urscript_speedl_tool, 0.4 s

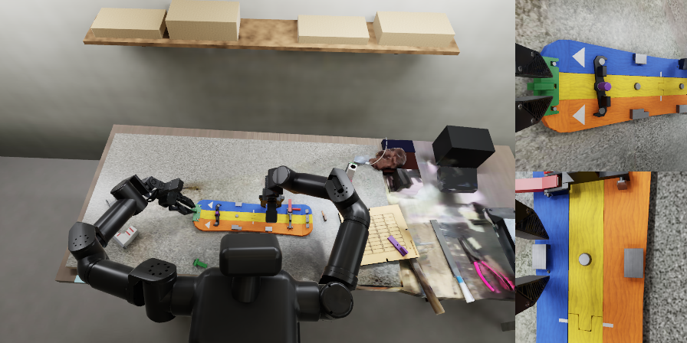R 61 1309 633, 1 99 17, -100 0 5, 43. L -298 1277 599, 57 82 -4, -6 -1 -100, 22. Camera 1344, 0 85 53, 100 0 0

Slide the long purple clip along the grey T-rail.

speedl(in_tool([0.001, 0.001, -0.010, 0.00, 0.00, 0.00]), a=5) # right
rq_move(145) # right
speedl(in_tool([0.005, -0.001, -0.017, 0.00, 0.00, 0.00]), a=5) # left
rq_move(196) # left
